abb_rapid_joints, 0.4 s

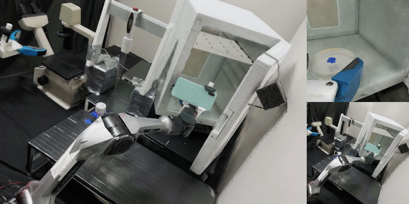R joints -27 124 -107 90 36 40, 675 -142 103, 98 13 -18, 13 -99 -1, 91. Camera -257 -303 631, 79 28 -54, 49 -82 29
MoveAbsJ [-26.9,123.8,-107.4,90.3,36.2,40.2], vmax, fine, tool0;
g_MoveTo 91.3;

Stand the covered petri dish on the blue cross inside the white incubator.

MoveAbsJ [-26.6,124.9,-105.0,95.8,36.5,33.9], vmax, fine, tool0;
g_MoveTo 51.3;
